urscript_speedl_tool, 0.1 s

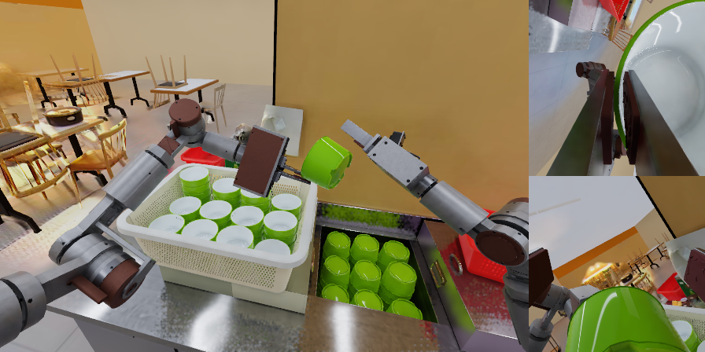R 194 189 508, -55 -30 78, 57 55 61, 84. L 100 299 511, 93 27 -25, 34 -89 30, 5. Base. Camera 751, 0 50 87, 100 0 0

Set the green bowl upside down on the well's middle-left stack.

speedl(in_tool([0.000, 0.000, 0.000, 0.00, 0.00, 0.00]), a=5) # right
rq_move(0) # right
speedl(in_tool([-0.029, 0.091, -0.020, -0.49, -0.28, -0.80]), a=5) # left
rq_move(255) # left
set_base([0.000, 0.000, 0.00])
